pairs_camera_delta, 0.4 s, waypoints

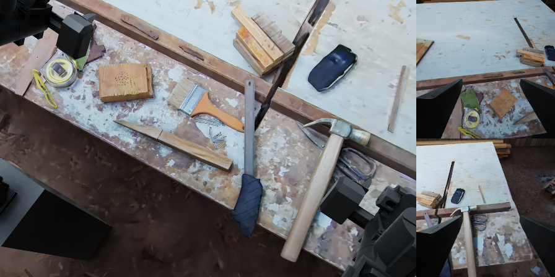R 277 95 762, 42 -44 79, 83 54 -14, 86. L -234 -226 861, 43 -41 80, 82 56 -16, 86. Camera 1040, 0 -27 -96

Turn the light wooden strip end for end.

L: position x=+56 y=+65 z=+38 rotation rx=-4.3 ry=-9.2 rz=+26.1 grip=-14
